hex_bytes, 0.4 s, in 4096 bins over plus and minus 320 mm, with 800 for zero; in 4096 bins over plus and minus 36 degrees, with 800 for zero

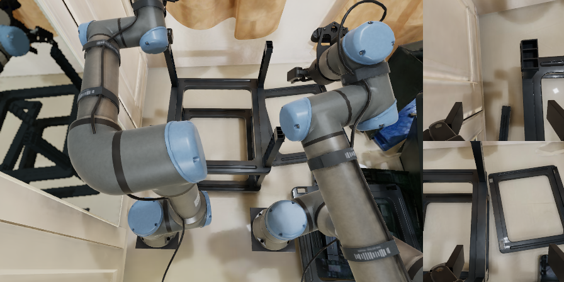R 282 576 511, 1 87 49, 100 0 -1, 87. L -234 638 756, -19 91 36, 98 21 -2, 88. Camera 1245, -2 88 47, 100 2 0

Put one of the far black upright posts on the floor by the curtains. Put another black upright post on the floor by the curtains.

8008008008008008000138D29318C988781B831000
